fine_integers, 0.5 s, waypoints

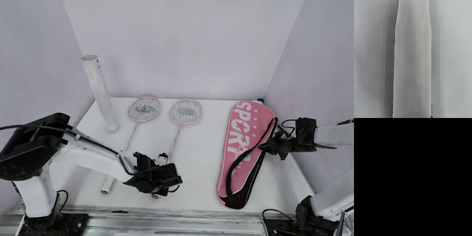R 321 -372 62, 48 54 -69, 46 52 72, 2. L 157 72 18, 46 -10 -88, -22 -97 -1, 25. Camera -177 1 658, 75 1 -66, 3 -100 1
32108,-37175,6167,9489,24892,10612,157,15717,7154,1825,29881,-3410,7405,2458

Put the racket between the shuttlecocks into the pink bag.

33274,-35591,6134,10352,24931,9702,0,16203,19563,17990,25547,-10656,8170,0
